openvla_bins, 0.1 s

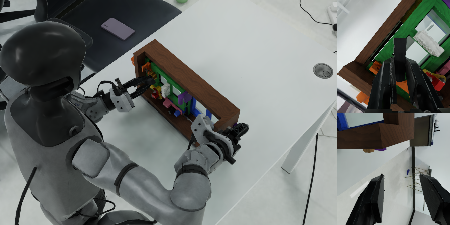R 171 51 1010, 58 -29 76, 41 -70 -58, 46. L -59 -86 1163, 88 -48 5, 43 83 36, 14. Camera 1054, 0 -55 -84

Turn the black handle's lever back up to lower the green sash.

128 128 128 128 128 128 149 128 127 128 118 135 124 0
